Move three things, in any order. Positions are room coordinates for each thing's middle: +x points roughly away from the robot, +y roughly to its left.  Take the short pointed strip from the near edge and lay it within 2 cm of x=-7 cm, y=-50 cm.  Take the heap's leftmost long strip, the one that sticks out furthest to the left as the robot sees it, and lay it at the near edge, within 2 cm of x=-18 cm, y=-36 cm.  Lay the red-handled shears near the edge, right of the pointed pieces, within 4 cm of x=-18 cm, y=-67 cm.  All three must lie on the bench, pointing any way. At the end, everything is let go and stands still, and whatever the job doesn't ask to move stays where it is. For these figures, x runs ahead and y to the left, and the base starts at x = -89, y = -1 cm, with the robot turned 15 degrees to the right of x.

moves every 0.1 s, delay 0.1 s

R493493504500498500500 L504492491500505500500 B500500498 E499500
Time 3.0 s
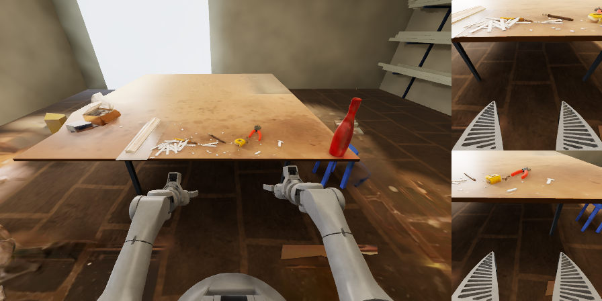C533 R567660409498563577600500503119e559604262 L454666403498565576600501502119e444605257 E500533

R487485508500497500500 L508486482500511500500
R478473516500494500500 L512479470500517500500
R471465521500492500500 L513474462500521500500
R471461523500492500460 L513472458500523501460
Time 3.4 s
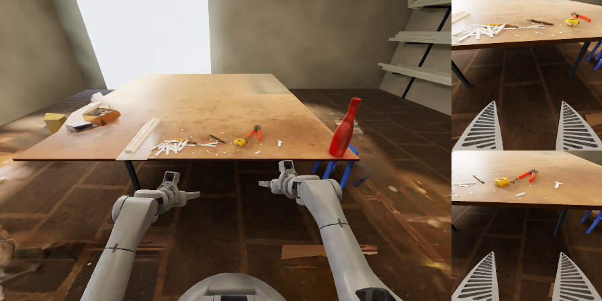C533 R560654412493564576600501509119e560603266 L459658396513565575599500483119e435603251 E500533

R470461523500492500460 L512472458500523501460
R474466520501493500460 L512472458500523501460
R478470518501494500460 L512472459500523501460
R483477513500496500468 L511475464500520501461
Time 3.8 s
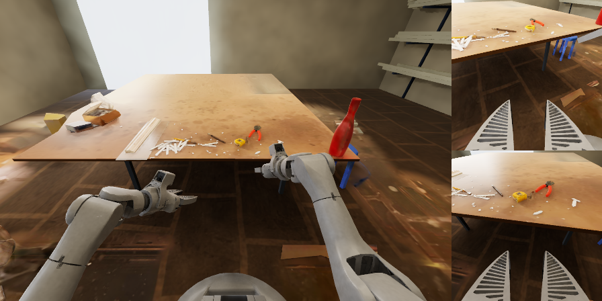C533 R548641420485564575598501520053e560599277 L466646379537564567588499452054e416595243 E500533

R486481511500497500492 L510477468500518501484
R491490506 L509482474500515501500
R495495503 L506486480500511501500
R497499500 L503493489500506500500
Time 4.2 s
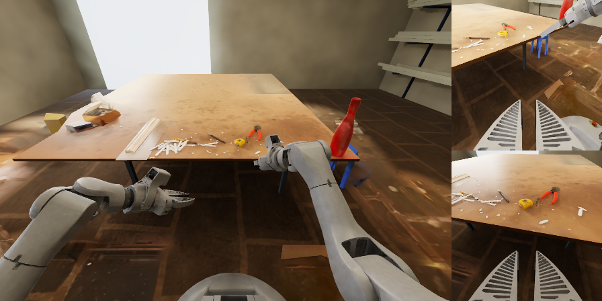C533 R544635423482564575597500523032e560596282 L471637367552565556574500433025e405586240 E500533

R498499500 L501498497
R498499500
R498499500
R498499500
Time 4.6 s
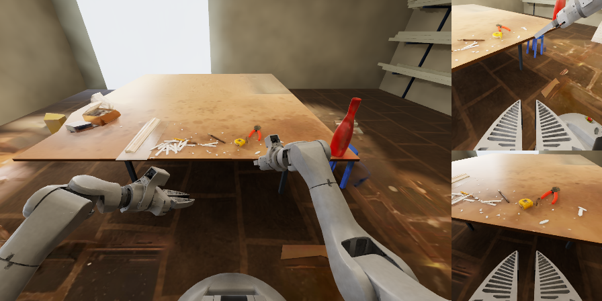C533 R544635423482564574597500523032e560596282 L471636366553565555572500430025e403585240 E500533

R498499500
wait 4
B505501499
B510501498
B515501497
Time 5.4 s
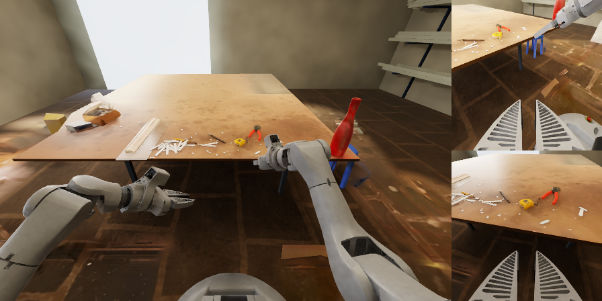C533 R544635423482564574597501523032e560596282 L471636366554564554571500430025e403584240 E500533

B519502497
B521502496
B521502496
B522503496
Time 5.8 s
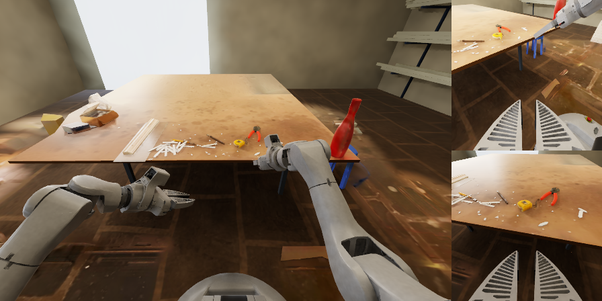C533 R540633427482564574597501522032e555594286 L467634370554564554571500430025e398582245 E500533

B522503497
B522503497
B522503497
B522503497
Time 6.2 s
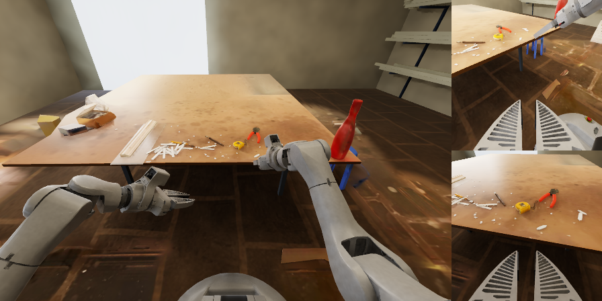C533 R540632433483564575598501522032e555593292 L467633376554564554571500429025e398581251 E500533

B521503496
B521503496
B521503496
B521503497
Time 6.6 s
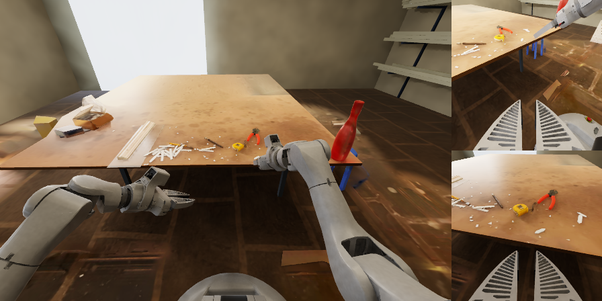C533 R538631426483564575598501522032e553591284 L465632369554564554570500429025e396580245 E500533

B522503497
B522503497
B522503496
B522503496
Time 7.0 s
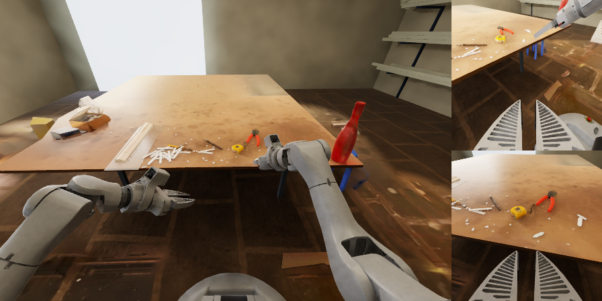C534 R538634426483564575598501521032e552594285 L465634370555564553570500429025e394583246 E500533

B521503496
B521503497
B521504497
B521504497
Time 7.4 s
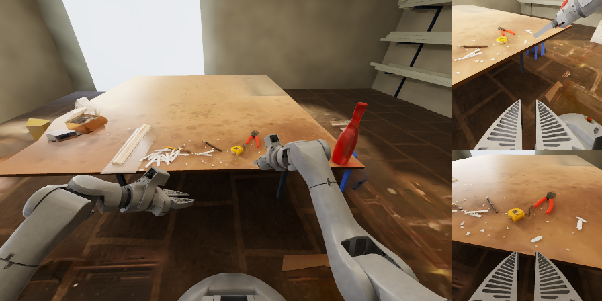C533 R538628427483564575598501521032e552588286 L465629371555564554570500429025e395577246 E500533

B522503496
B522503496
B522503497
B522503497
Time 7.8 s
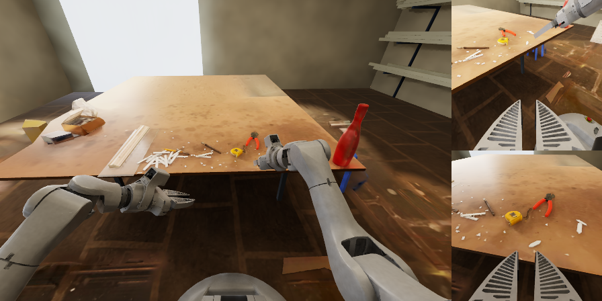C533 R540630431483564574598501522032e555590289 L467631374554564554571500429025e398579249 E500533

B521503497
B521503496
B521503496
B521503496
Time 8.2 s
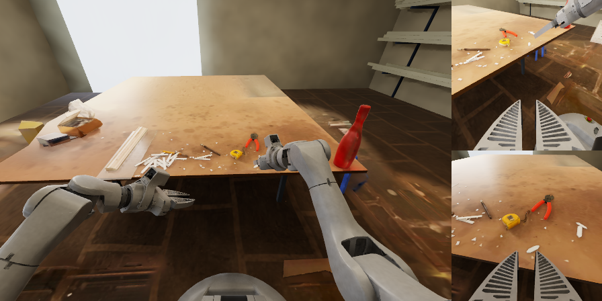C533 R537632422483564575598501522032e552592281 L464633365554564554571500429025e395581240 E500533

B522503497
B522503497
B522503497
B522503496
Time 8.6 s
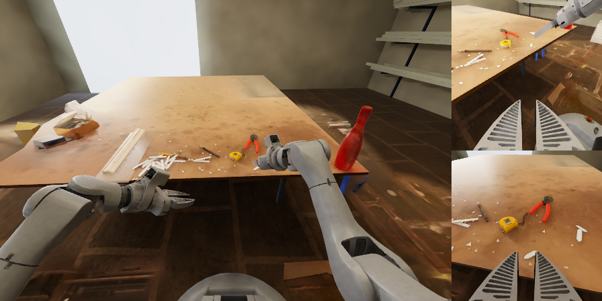C533 R540631427483564574597501522032e555592286 L467632370554564554571500429025e398581245 E500533

B521504496
B521504496
B521504497
B521503497
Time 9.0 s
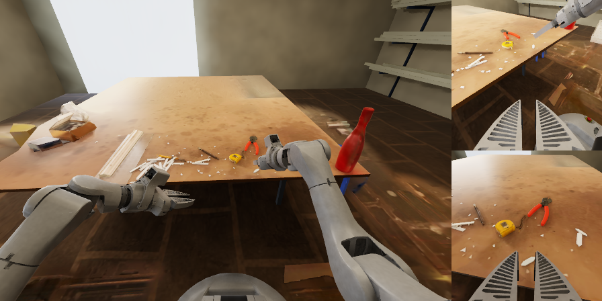C533 R538632427483564575598501521032e552593286 L465633371555564553570500429025e395582246 E500533

B522503497
B522503496
B522503496
B522503496
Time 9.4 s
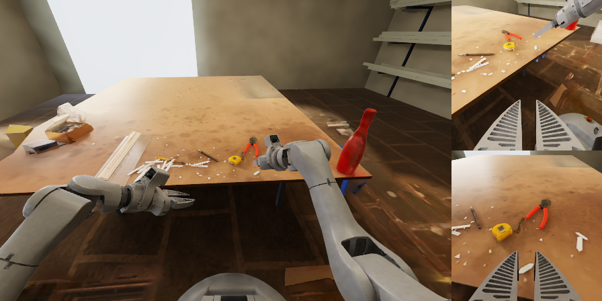C533 R542630427483564575598501522032e557591285 L469631370554564554571500429025e400580245 E500533

B522503497
B521503497
B521503497
B521503496
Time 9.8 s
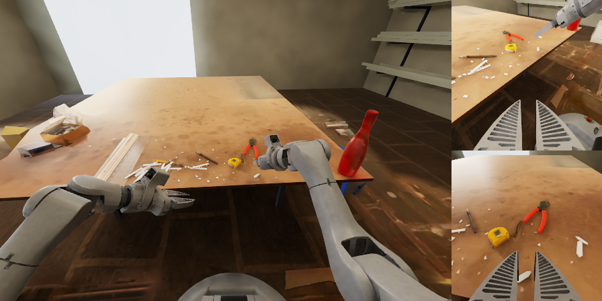C533 R540632425483564575598501521032e553592284 L466633369555564553570500429025e396581245 E500533

B521503496
B522503496
B522503497
B522503497
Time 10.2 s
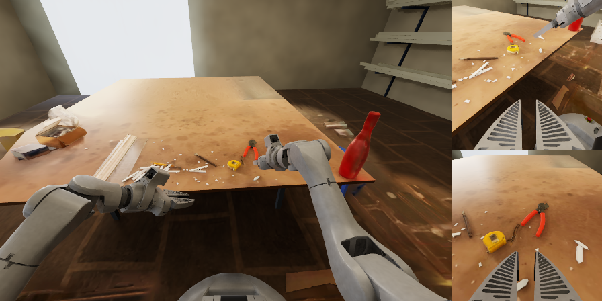C533 R540631426484564575598501521032e553592285 L467632371555564553570500428025e396581247 E500533

B522503497
B521503497
B521503496
B521503496
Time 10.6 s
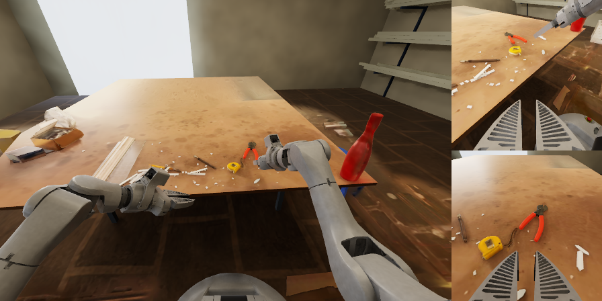C533 R539632426483564575598501522032e553592285 L466632369554564554571500429025e397581244 E500533

B521503496
B522503497
B522503497
B522503497
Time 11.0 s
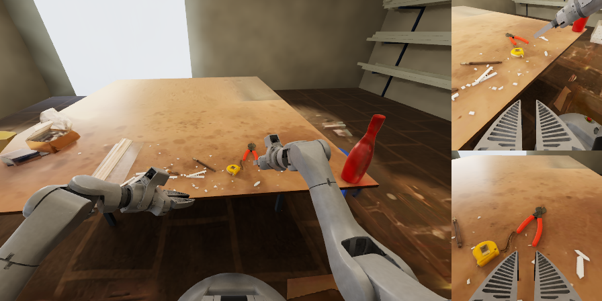C533 R538630428482564574597501522032e553591287 L466631371554564554571500429025e397580246 E500533

B522503496
B521503496
B521503496
B521503497
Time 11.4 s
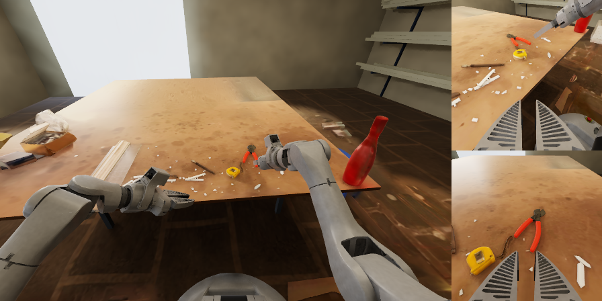C533 R539634425483564575598501522032e553595284 L466635369555564554570500429025e396584244 E500533

B521503497
B521503497
B522502496
B522502496
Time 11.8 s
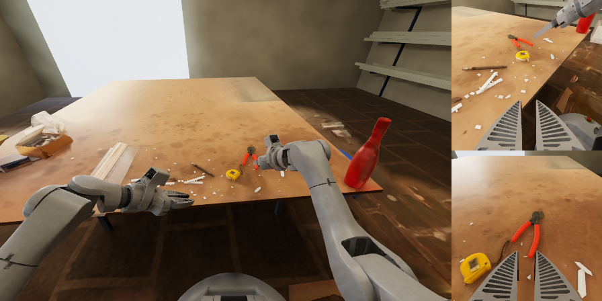C533 R540632426483564575598501521032e553593285 L466633370555564553570500429025e396582245 E500533

B522502496
B522502497
B522502497
B521502497
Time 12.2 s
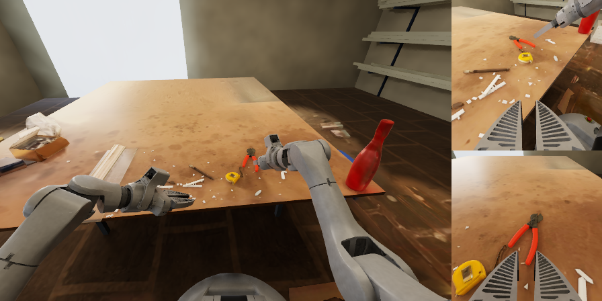C533 R539631427483564575598501521032e553592286 L465632371555564554570500429025e395581247 E500533

B521502496
B521502496
B521501496
B522501497
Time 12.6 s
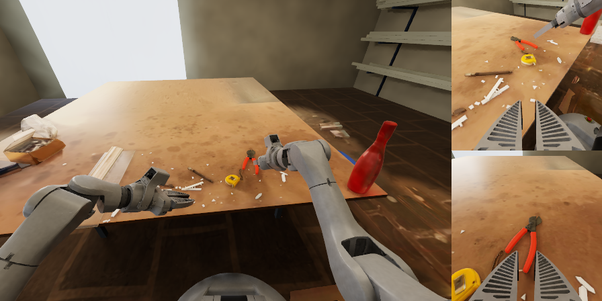C533 R542630422483564575598501522032e556591281 L469631366555564554570500429025e399580241 E500533

B522501497
B522501497
B517500497
B512500498
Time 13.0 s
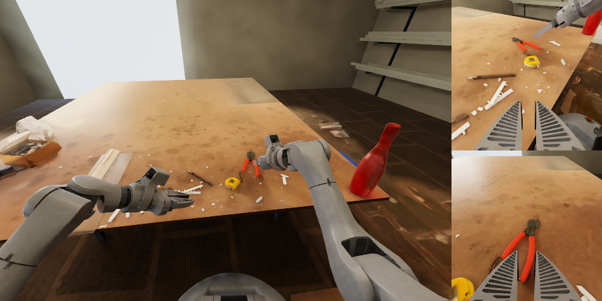C534 R542633427483564575598501522032e556594285 L468634370554564554570500429025e399583245 E500533

B507499499
hold
hold
hold
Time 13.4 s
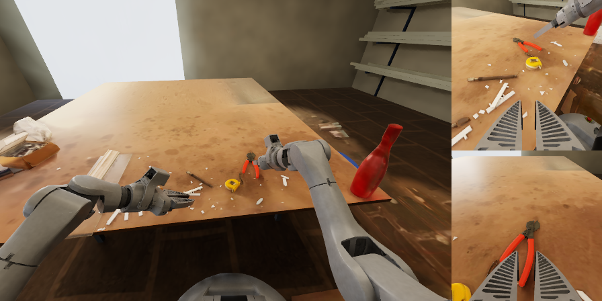C533 R539633426483564574598501522032e554594286 L466634370554564554571500429025e397583245 E500533

hold
R500504509
R499507519
R498511529
R498513535
R498517529
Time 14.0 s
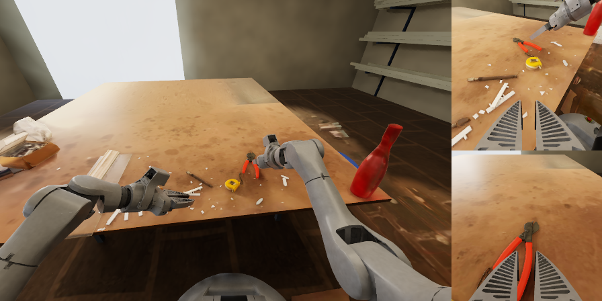C534 R536637432483565574598500522032e550589288 L463633368554564554571500429025e394581243 E500533

R498518522
R498516512
R499513505
R499508502
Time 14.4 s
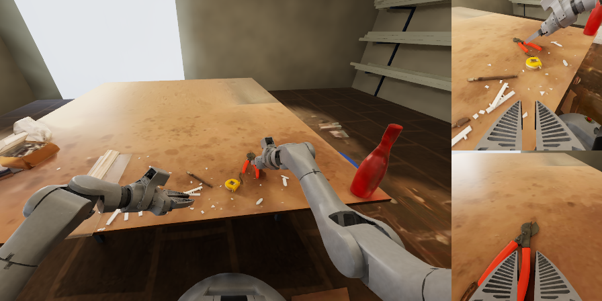C534 R536644439483565574598501522032e549585294 L463633368554564554571500429025e394581243 E500533

R499505501
R498502500
hold
hold
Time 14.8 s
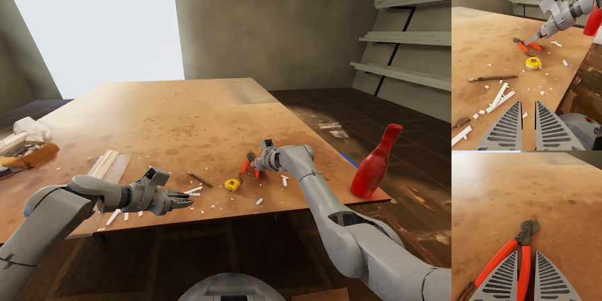C534 R536646440483565574598501522032e549585294 L463633368554564554571500429025e394581243 E500533

hold
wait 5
R501500500500499499491
R501500500500499499491
R502500501500500500483
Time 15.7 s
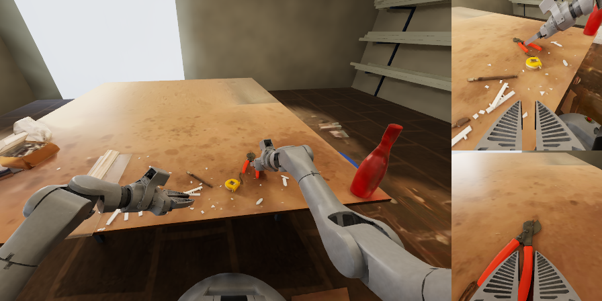C534 R535646439482565574597500523025e549585293 L463633368554564554571500429025e394581243 E500533

R502500501500500500485
R502499501500500500486
R502499501500501500491
R502499501500501500491
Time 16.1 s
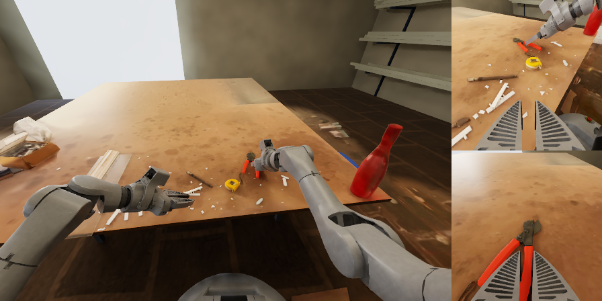C534 R535646440482564574597500523021e549585293 L463633368554564554571500429025e394581243 E500533

R502488501500500500491
R503476500
R503466502
R502463503
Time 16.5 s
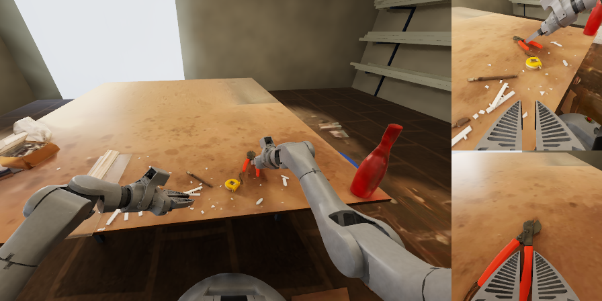C534 R535641439482565574597500523021e549585294 L463633368554564554571500429025e394581243 E500533

R502476503
R502489503
R502496502
R502496502
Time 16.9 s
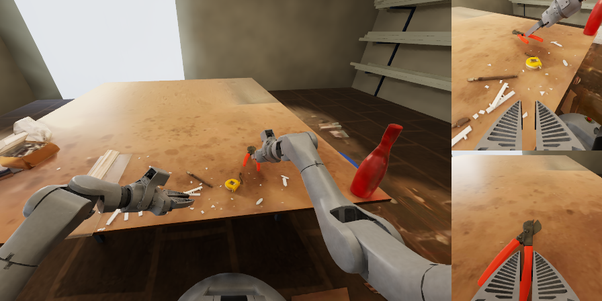C534 R535634439482565574597500523021e550584295 L463633368554564554571500429025e394581243 E500533

R501497501
R501498501
R501498501
R501498501
R501498501
R501498501
R501498501
R501498501
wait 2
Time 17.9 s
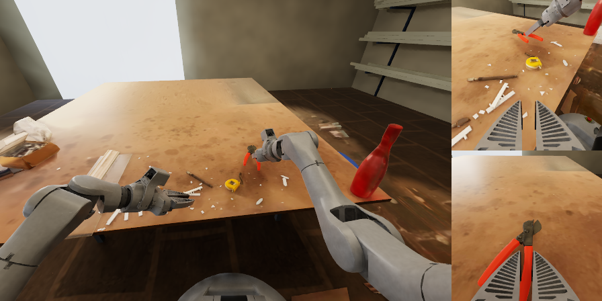C534 R535634439482565574597500523021e550584295 L463633368554564554571500429025e394581243 E500533

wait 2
R512500494500503500490
R524500488500506500490
R539504479499509499490
R549505472499512499490
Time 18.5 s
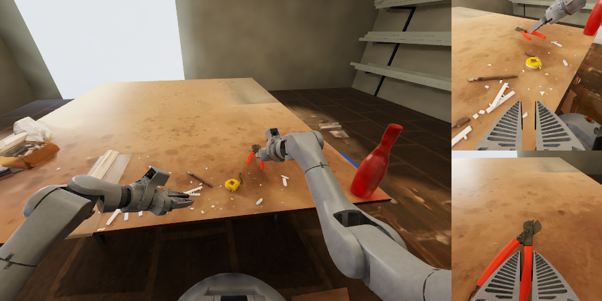C534 R542632437486564576599501517021e550586292 L463633368554564554571500429025e394581243 E500533

R557505468499514500490
R557506466499514500490
R558506465499514500490
R557505465499513500490
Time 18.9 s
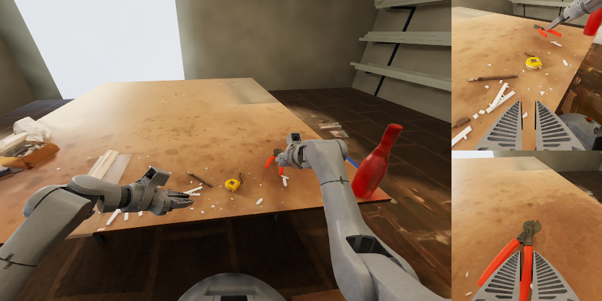C534 R566631426502564577600500497021e551592284 L463633368554564554571500429025e394581243 E500533

R558505466499514500490
R558505467499514499490
R552509469499512500490
R547513472499510500490
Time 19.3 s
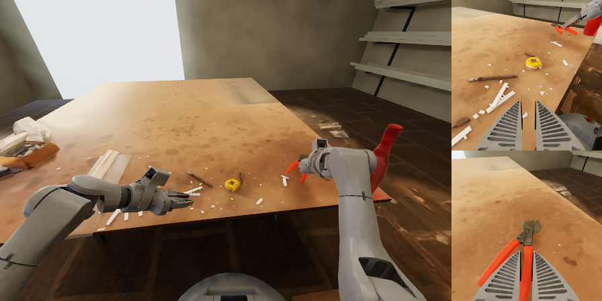C534 R591632413517564575597500478021e551595278 L463633368554564554571500429025e394581243 E500533

R535521478499506499490
R524526485
R513526491
R505524495
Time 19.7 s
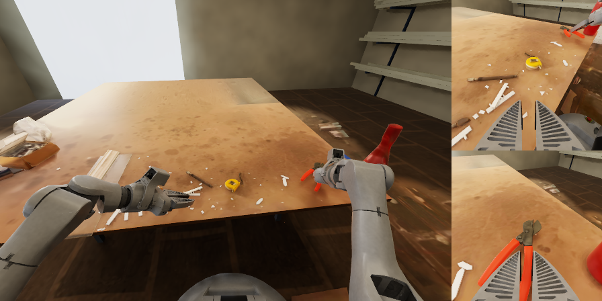C534 R604639406523565573596500470021e553598273 L463633368554564554571500429025e394581243 E500533

R499516498
R499511498
R499506499
R499505499
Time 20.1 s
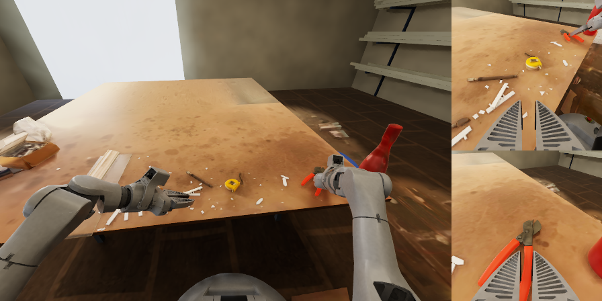C534 R605644405523565573596499470021e554599271 L463633368554564554571500429025e394581243 E500533

R499504499
R498503499
R498503499
R499503499
R499503499
R498503499
R498502499
R499502499
R499502500
R498502500
R498502499
R498502499
R499502500
R499502500500500501514
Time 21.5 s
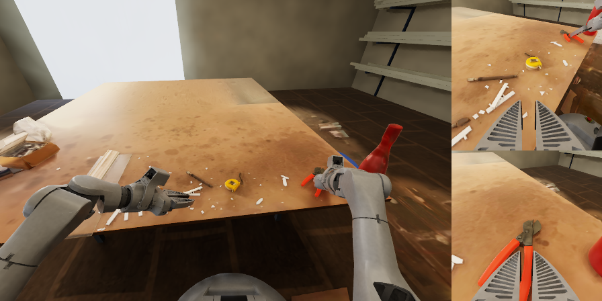C534 R605644405523565573596499470021e554599270 L463633368554564554571500429025e394581243 E500533

R498502500500500501512
R498501500500500500508
R498501500
R498501500
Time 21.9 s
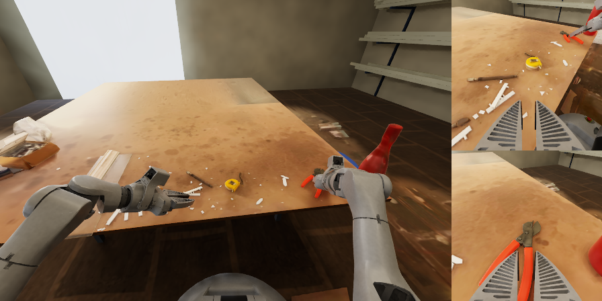C534 R605644405523565573595500470030e555599270 L463633368554564554571500429025e394581243 E500533

R498502500
R498491499500497500500
R499480499500494500500
R500470495500491500500
R501464492500490500500
R504470487500491499500
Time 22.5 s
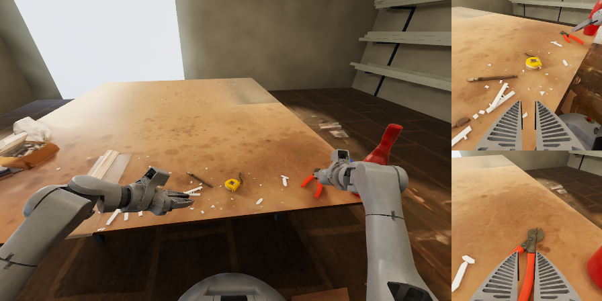C534 R604635405515564575598501480030e561599270 L463633368554564554571500429025e394581243 E500533

R506478484499493499500
R504492488499497499500
R504500494
R500504497
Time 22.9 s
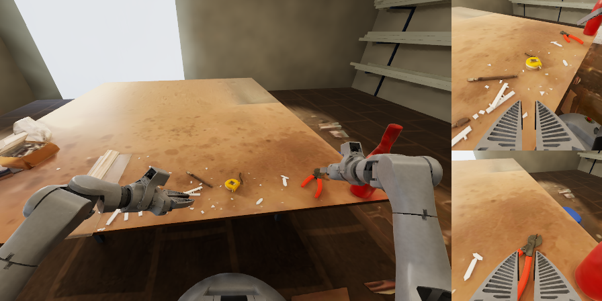C534 R605626401510564577599500487030e570599269 L463633368554564554571500429025e394581243 E500533

R500505497
R500505497
R500505497
R500504497
R500504497
R499503498
R500503498
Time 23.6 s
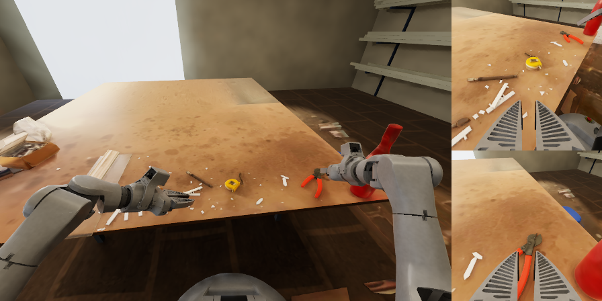C534 R605627401510564576599500487030e570599269 L463633368554564554571500429025e394582243 E500533

R500503498
R499503499
R499502499
R500502499
R499502499
R499502499
R499502499
R499502499
R499502499 L512500500
R499502499 L524500500
L542498501
Re507499499 L553497502
Re507499499 L561495503
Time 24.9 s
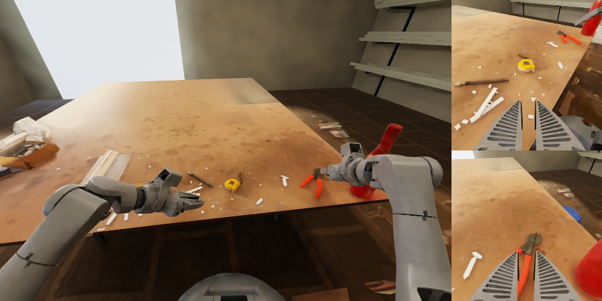C534 R605627401509564576599500487030e570599269 L476634367554565553570499429025e398585247 E500533

R504501499 L564494505
L562493505
L559493505
L550494505
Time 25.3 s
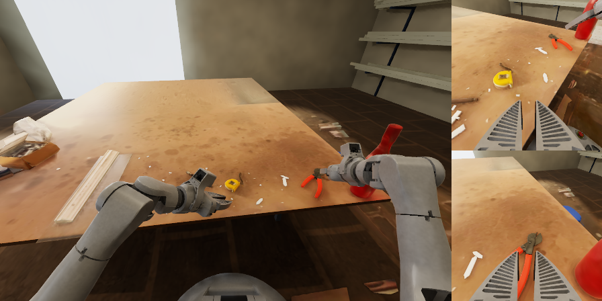C534 R605627400510564576599500487030e572599268 L501634367554565553570500429025e410593257 E500533

L543495504
L532496504
L526497503
L513498503
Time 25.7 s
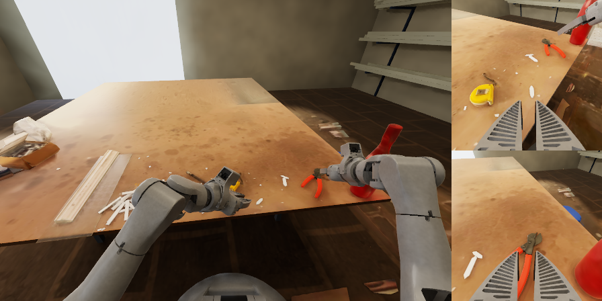C534 R605627400510564576599500487030e572599268 L517633368555564554570500429025e421597264 E500533

L504499501
hold
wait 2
L507504507
L515507513
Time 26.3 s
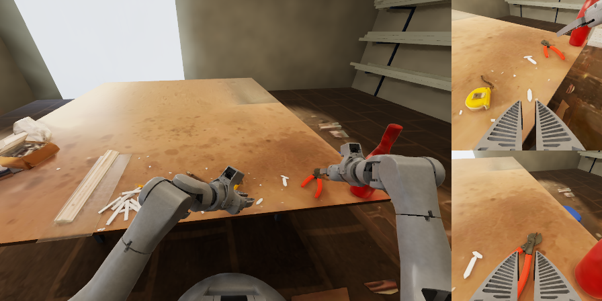C534 R605627400510564576599500487030e572599268 L519633368555564554570500429025e424597265 E500533

L524510520501499500500
L528512524
L525515520
L519516517
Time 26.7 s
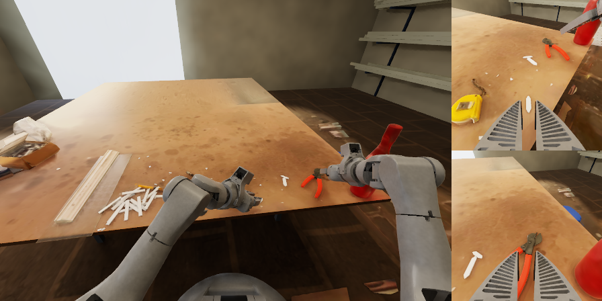C534 R605627400510564576599500487030e572599268 L528639375553565554571500430025e431597270 E500533

L511515510
L506513505
L502509502
L501506500
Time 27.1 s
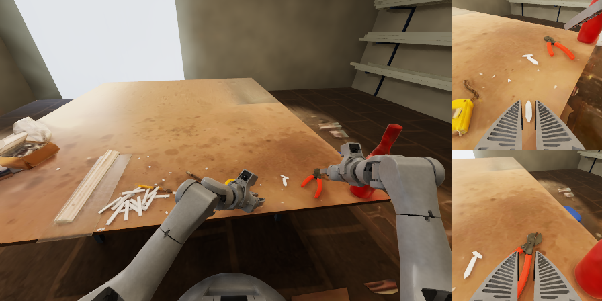C534 R605627400510564576599500487030e572599268 L532645379554564555571500430025e434597272 E500533

L501503499
L501503499
hold
hold
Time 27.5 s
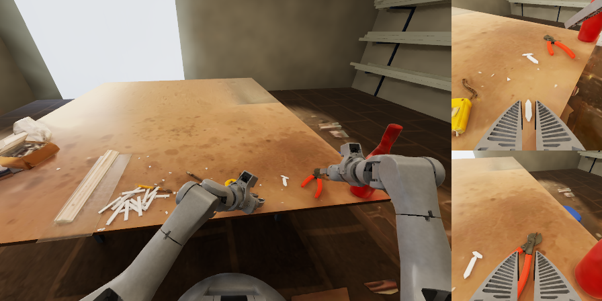C534 R605627400510564576599500487030e572599268 L532646379554564555571500430025e434597272 E500533

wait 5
L500501500
L500502500
hold
L500501500500499500495
L499501500499499500495
